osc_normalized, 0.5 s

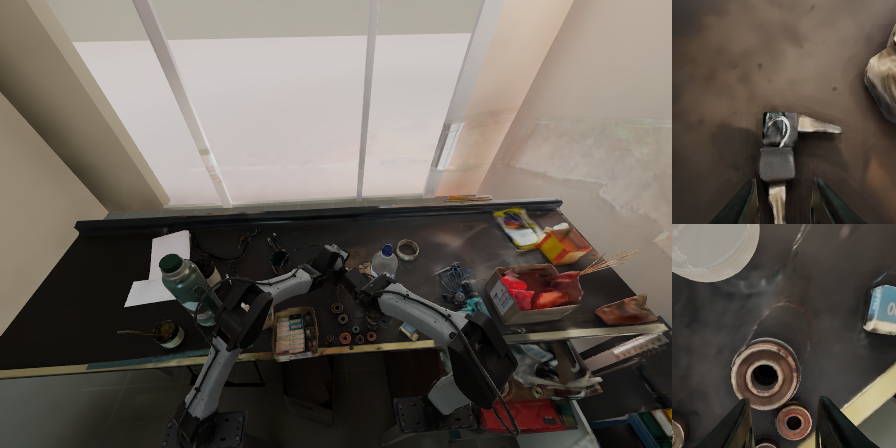R 258 -191 105, 27 -24 -93, -64 -77 1, 31. L 463 -79 29, 53 -40 -75, -59 -80 1, 26. Camera -91 -37 907, 67 -4 -74, -7 -100 0

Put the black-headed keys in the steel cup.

[0.000, 0.000, 0.000, 0.000, 0.000, 0.000, 0.37, -0.018, 0.005, -0.068, 0.005, 0.017, -0.004, 0.48]
